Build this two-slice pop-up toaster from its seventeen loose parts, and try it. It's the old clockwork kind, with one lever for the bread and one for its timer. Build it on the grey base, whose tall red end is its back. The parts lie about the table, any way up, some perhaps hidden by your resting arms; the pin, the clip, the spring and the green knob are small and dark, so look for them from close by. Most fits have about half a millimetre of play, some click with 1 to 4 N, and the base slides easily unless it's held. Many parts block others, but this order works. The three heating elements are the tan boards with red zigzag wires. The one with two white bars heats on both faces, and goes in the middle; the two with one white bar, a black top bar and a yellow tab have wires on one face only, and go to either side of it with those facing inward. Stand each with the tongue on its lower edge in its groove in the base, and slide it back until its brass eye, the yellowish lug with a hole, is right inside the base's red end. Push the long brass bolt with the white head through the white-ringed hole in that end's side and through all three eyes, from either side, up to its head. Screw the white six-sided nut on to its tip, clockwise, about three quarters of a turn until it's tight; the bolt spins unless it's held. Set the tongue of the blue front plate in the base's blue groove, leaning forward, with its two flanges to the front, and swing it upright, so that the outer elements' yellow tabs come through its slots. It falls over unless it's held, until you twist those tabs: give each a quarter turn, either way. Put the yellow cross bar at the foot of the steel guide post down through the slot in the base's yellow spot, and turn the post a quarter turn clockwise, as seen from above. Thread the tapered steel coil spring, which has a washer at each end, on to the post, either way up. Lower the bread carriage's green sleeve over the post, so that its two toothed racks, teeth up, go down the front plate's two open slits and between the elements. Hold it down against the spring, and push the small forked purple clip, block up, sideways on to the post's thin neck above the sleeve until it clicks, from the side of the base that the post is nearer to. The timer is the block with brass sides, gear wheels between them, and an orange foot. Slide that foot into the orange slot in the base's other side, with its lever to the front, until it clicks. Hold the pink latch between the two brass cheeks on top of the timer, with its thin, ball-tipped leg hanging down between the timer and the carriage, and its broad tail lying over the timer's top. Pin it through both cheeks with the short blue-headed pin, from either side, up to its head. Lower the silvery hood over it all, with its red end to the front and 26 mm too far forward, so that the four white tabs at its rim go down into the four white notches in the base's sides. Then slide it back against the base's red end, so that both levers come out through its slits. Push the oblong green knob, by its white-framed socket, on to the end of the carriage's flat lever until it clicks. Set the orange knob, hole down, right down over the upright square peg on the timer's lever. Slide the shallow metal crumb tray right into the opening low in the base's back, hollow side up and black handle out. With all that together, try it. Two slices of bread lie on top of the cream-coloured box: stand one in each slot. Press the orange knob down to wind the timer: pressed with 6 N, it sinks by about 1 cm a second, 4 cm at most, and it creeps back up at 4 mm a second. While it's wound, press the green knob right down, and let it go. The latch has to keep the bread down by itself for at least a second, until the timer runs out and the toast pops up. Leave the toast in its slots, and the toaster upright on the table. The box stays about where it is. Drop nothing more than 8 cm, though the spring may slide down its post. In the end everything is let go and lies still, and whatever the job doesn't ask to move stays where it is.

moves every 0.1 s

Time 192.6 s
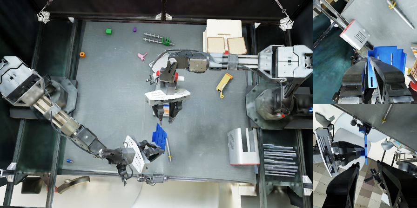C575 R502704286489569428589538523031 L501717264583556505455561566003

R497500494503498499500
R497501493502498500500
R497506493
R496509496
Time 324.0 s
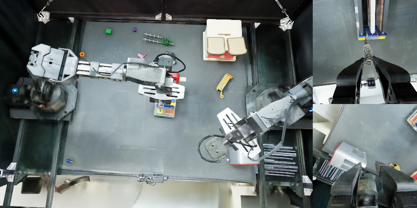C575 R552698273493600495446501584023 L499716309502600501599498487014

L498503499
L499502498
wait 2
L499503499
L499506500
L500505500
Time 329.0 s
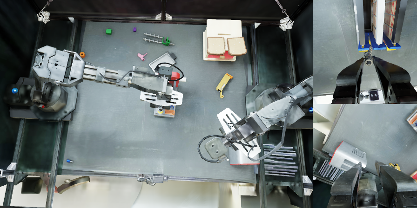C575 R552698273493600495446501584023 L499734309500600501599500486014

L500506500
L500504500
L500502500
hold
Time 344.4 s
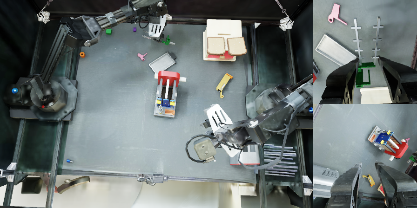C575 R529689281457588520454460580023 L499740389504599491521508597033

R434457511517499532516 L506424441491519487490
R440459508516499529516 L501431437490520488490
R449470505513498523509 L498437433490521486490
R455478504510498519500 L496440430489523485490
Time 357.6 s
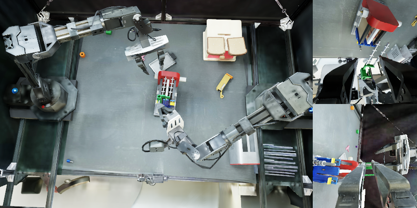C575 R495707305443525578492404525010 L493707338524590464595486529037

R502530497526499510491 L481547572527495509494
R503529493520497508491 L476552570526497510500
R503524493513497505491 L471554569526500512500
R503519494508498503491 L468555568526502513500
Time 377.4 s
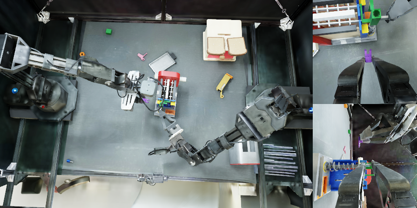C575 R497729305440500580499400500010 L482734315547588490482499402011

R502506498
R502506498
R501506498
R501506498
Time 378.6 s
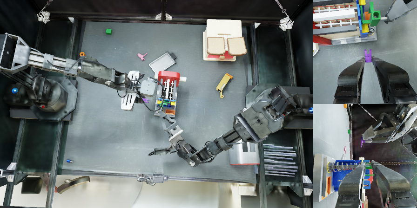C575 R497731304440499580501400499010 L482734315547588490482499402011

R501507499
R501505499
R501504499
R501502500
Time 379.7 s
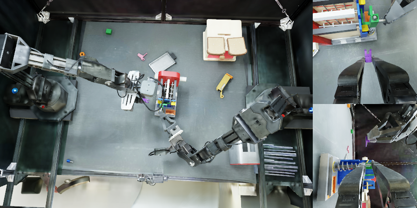C575 R497734305440501580500400501010 L482734315547588490482499402011

R501505500
R500506500
R500506499
R500506500
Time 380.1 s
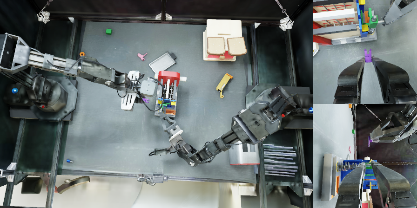C575 R497736305440501580500400502010 L482734315547588490482499402011

R500504499
hold
hold
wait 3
L501488499
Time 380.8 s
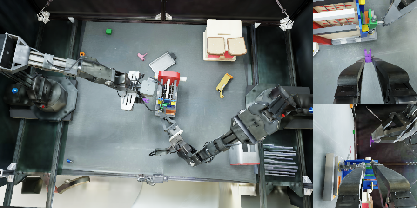C575 R497736305440501580500400502010 L482734315547588490482499402011

L502475499
L504460497500498499490
L504451495500496498490
L507472489502495497490
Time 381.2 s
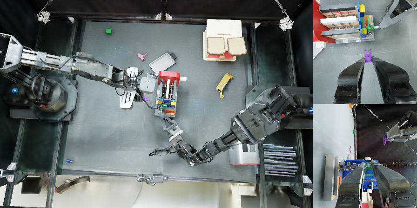C575 R497737304440501580500400502010 L482725315546589491485498401011

L510495487502495496490
L510505489502497496490
L511511494502498498490
L509515498
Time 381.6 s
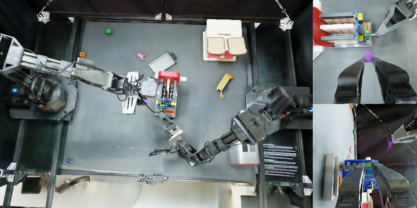C575 R497737304440501580500400501010 L485724311550586496491500400011

L508515498
L508512497
L507508497
L507505498
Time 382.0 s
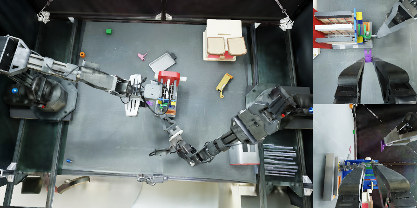C575 R497737304440501580500400501010 L486728310549587496491501400011

L507504499
L508503499
L508504499
L508503499
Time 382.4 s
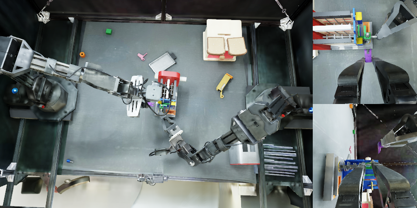C575 R497737304440501580500400501010 L487729310549587496491501400011

L506502499
L506500499
L505499499
L504499499
L504498499
L504498499
L504498499
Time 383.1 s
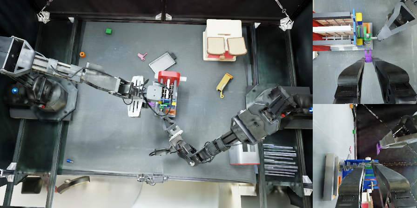C575 R497737304440501580500400501010 L488730310549587496491501400011

L504499499
L502500500
hold
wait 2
L503500499
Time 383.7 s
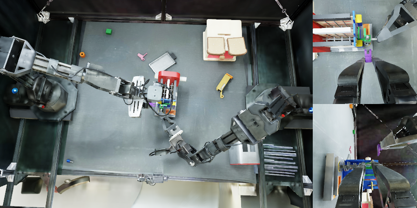C575 R497737304440501580500400501010 L489730310550587496491501400011

L505500499499500501490
L505501499
L505500500
L505500501
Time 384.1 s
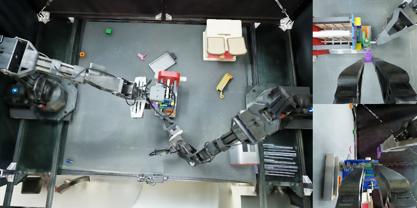C575 R497737304440501580500400501010 L491730309549587495491500400011

L503500502
hold
hold
hold
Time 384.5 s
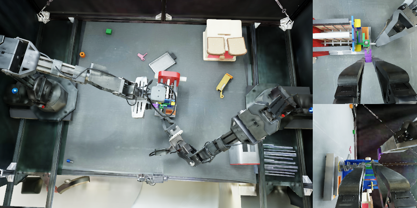C575 R497737304440501580500400501010 L491730309549587495491500400011

hold
hold
L502500501499500501490
L503500502
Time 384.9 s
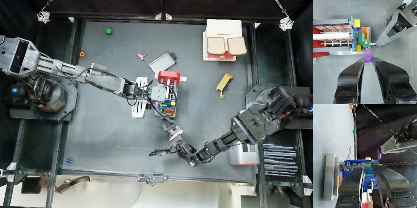C575 R497737304440501580500400501010 L492730309548587495490499400011

L504500503
L504500502500500501490
L503500501
hold
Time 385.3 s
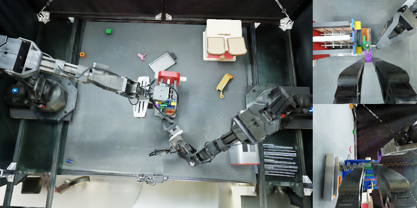C575 R497737304440501580500400501010 L493730309548588495490499401011

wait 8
L501500500
L502500500
L503500500
L503500500
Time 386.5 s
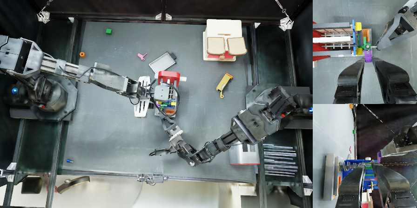C575 R497737304440501580500400501010 L494730309547588495490499400011

L502500500499500501490
L502500500
L503500500
L503500500
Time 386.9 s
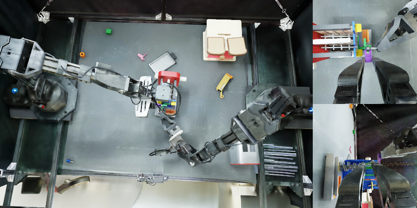C575 R497737304440501580500400501010 L495730309547588494490498401011

L503499499
L503500499
L503499499
L503499499
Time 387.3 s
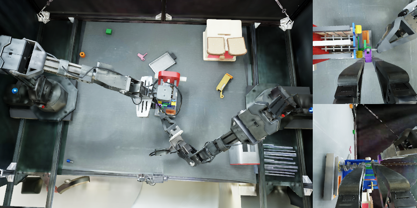C575 R497737304440501580500400501010 L495730309546588494490498401011

L503500499
L503500499
L503500499
L503500499
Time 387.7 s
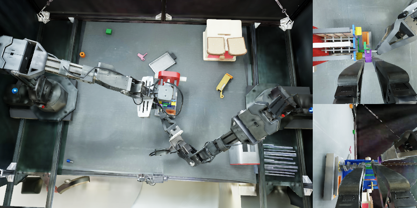C575 R497737304440501580500400501010 L496730309547588494490498401011

L502500500
hold
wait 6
R501496501 L501500500500499500520
R502492501 L500500499500499500520
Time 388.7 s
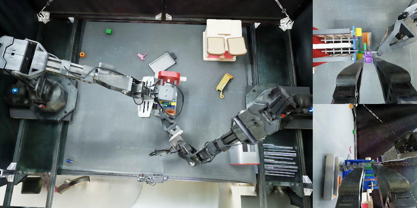C575 R497736304440501580500400501010 L497730309547588494490498401021

R502493501500500500514 L500500499499499500515
R501494501501500500513
R501495499500500500511
R500495500
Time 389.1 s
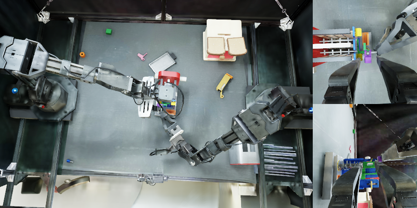C575 R498736305440502580499400501022 L497730309547588494490498400029

R500494500
R500494499
R499494499
R504494494
R509494489501500500500
R512493483
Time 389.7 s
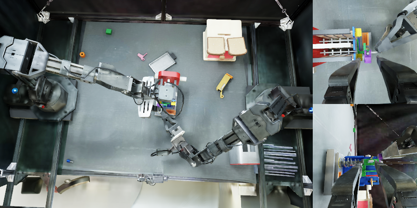C575 R500737303441502580498400501022 L497730309547588494490498400029

R513493482
R508493487
R507493490 L497504499503501500500
R507493490 L496506498506502499500
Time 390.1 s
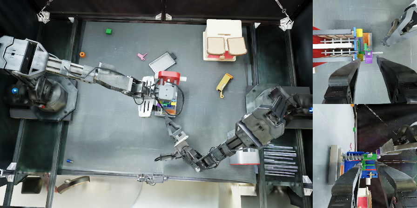C575 R503737299440502580498400501022 L497730309547588494491498400029

R507493489 L494509496507503499500
R505493491 L493507494505503500500
R502493495 L494506496506503499500
R500493497 L494505498508502498500
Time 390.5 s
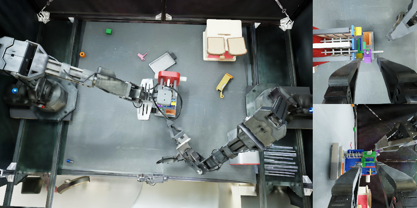C575 R505736297440502580498400501022 L496732309549587500490505401029

R499495497 L495503498506502499500
R497496496 L496501497504503500500
R497497495500499502500 L497500498
R497496496 L497500500
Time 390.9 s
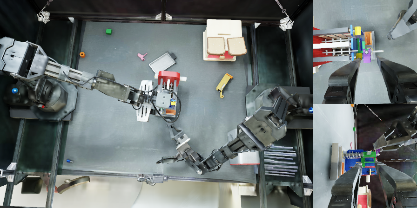C575 R504736297440502580498400501022 L496733309550587503489510401029

R498497496 L499499501500500500500
R498497496 L500498502
R498497496 L500498502
R498497496 L500498501
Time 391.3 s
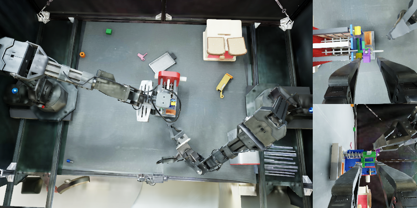C575 R504736297440502580498400501022 L496733309550587503489510401029

R498497496 L500498502
R498497496 L501497501
R498498496 L500498501
R499499498 L500498501
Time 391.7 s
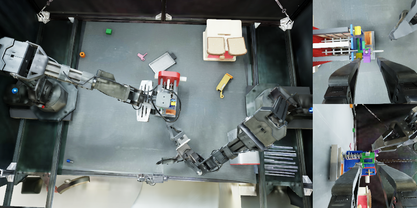C575 R504736296440501580499400501022 L496733309550587503489510401029

L501497501
L500498501
L500498501
L500498501
L500498501
L500498501
L500498501
L500499501
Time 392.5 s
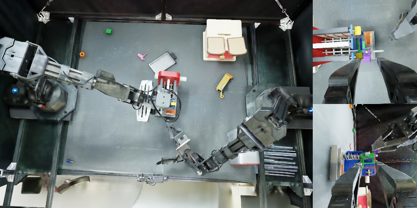C575 R504736296440501580500400501022 L496733309550587503489510401029

L500501502
L500502501
L500504501
L499505501
L498506500
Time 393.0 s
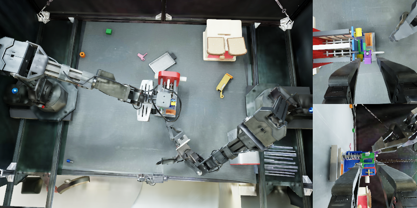C575 R504735296440501580500400501022 L497732309551586503489510401029

L496508500
L495509501
L495509500
L496509500
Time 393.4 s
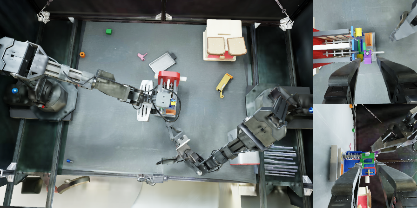C575 R504735296440501580500400501022 L497733309551586503488510401029

L496510500
L496510500
L496510500
L496510501
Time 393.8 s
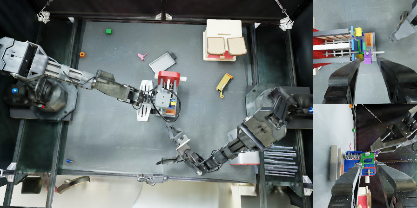C575 R504735296440501580500400501022 L497733309552585503488510401029

L496509501
L496509501
L496509500
L496509500
L496509500
L496509500
L496509500
L496509500
L496508500
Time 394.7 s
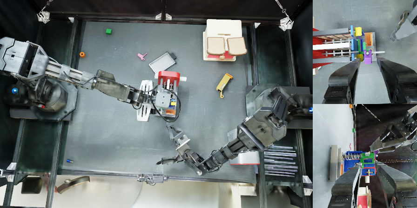C575 R504735296440501580500400501022 L497734309552586503488510401029

L496508501
L497506500
L497505500
L497505500
L497505500
L497506500
L497505500
L497505500
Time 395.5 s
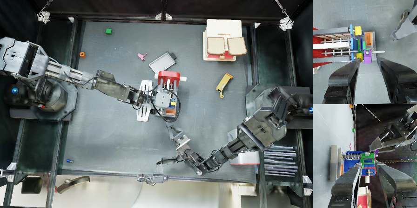C575 R504735296440501580500400501022 L496734309551586503489510401029

L497505500
L499503500
L499502501
L499502501
L499502500
L499502500
L499502501
L498502501
L499502500
L499502501
L499502501
L500491500500500499500
L501480498500500498500
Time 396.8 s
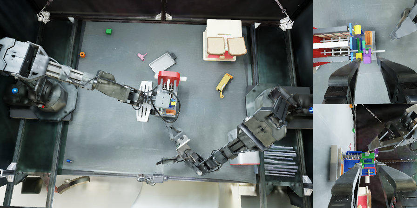C575 R504735296440501580500400501022 L496735309551586503488510401029

L495476496500501498500
L491473493500502498500
L490470493499502497500
L489471493500502498500
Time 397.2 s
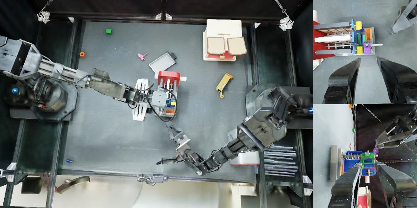C575 R504735296440501580500400501022 L492729309549587504489510401029

R508490498500502498500 L493478495
R517480496500504496500 L497486495
R528469511500510488500 L501489495499502497500
R537464527499515481500 L502490496499502497500
